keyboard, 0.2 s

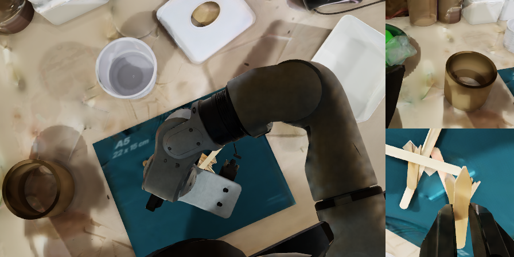R -71 790 13, 1 100 0, -43 0 -90, 10. L -320 674 -124, -9 25 97, 99 -4 10, 82. Camera 856, -7 99 11, 100 7 0

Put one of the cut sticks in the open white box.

R> x10
